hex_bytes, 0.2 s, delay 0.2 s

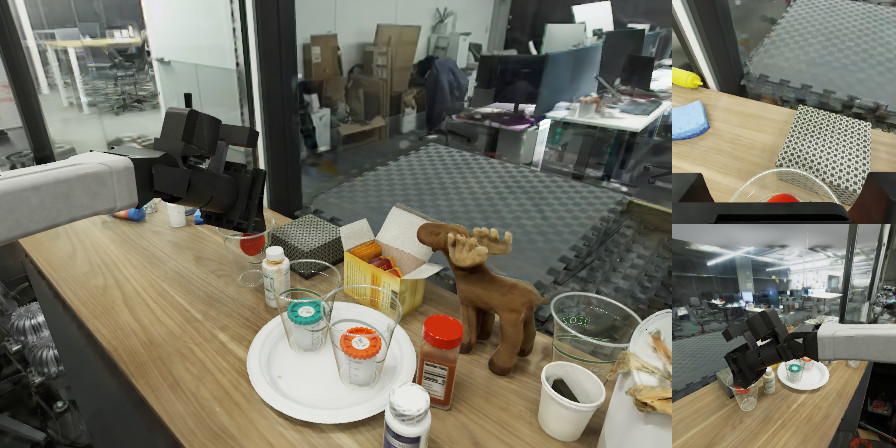R -145 329 645, 38 49 78, 90 0 -43, 41. Camera 426, 0 45 89, 100 0 0

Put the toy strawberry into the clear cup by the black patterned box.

7FD7FF8058017F68014C9
